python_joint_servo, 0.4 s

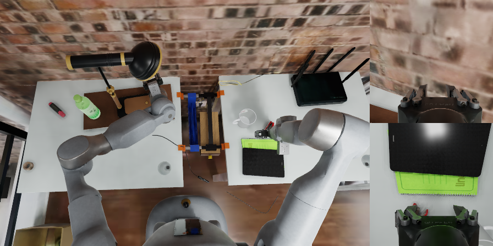R joints -126 -72 16 100 -20 3 8, 447 -404 47, 22 -2 -98, 5 100 -1, 81. L joints -2 -62 63 -76 -101 -9 -66, 758 159 165, 86 26 -43, 32 -95 6, 41. Camera 168 5 1148, 31 -1 -95, -4 -100 0
right.servo_j([-2.194, -1.263, 0.288, 1.750, -0.355, 0.059, 0.140])
right.gripper.move(0.081)
left.servo_j([-0.030, -1.084, 1.099, -1.332, -1.768, -0.162, -1.149])
left.gripper.move(0.041)

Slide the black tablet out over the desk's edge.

right.servo_j([-2.254, -1.232, 0.320, 1.717, -0.361, 0.036, 0.121])
left.gripper.move(0.042)
